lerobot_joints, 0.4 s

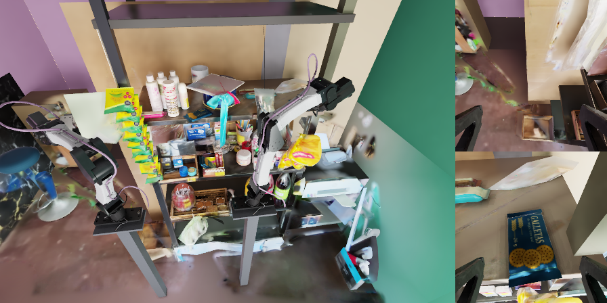R joints -76 95 123 -88 -59 -54, 216 -577 825, 89 -5 -45, -6 -100 -2, 89. L joints 50 67 68 -49 41 34, 273 470 692, 83 -2 -56, -1 -100 3, 90. Camera -606 -110 1281, 75 -10 -65, -13 -99 0
{"right_j1.pos": -76.2, "right_j2.pos": 94.5, "right_j3.pos": 122.7, "right_j4.pos": -87.5, "right_j5.pos": -58.9, "right_j6.pos": -54.2, "right_grip.pos": 99, "left_j1.pos": 50.4, "left_j2.pos": 67.2, "left_j3.pos": 68.5, "left_j4.pos": -49.2, "left_j5.pos": 40.7, "left_j6.pos": 33.7, "left_grip.pos": 100}

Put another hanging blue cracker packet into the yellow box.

{"right_j1.pos": -74.7, "right_j2.pos": 97.2, "right_j3.pos": 124.8, "right_j4.pos": -90.6, "right_j5.pos": -57.9, "right_j6.pos": -58.2, "right_grip.pos": 89, "left_j1.pos": 50.4, "left_j2.pos": 67.2, "left_j3.pos": 68.5, "left_j4.pos": -49.2, "left_j5.pos": 40.7, "left_j6.pos": 33.7, "left_grip.pos": 100}
